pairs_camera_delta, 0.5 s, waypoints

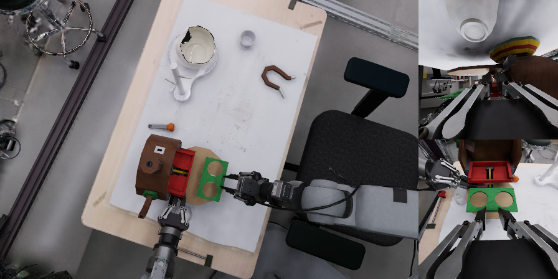R 46 125 902, -69 -7 72, 24 -96 14, 29. L -84 161 952, 19 -79 58, -97 -24 0, 9. Camera 1037, 1 -13 -99

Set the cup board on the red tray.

R: position x=-11 y=-3 z=+0 rotation rx=+0.1 ry=-0.1 rz=-0.1 grip=-29 | L: position x=+0 y=+1 z=+0 rotation rx=-0.1 ry=-0.4 rz=+0.4 grip=-9
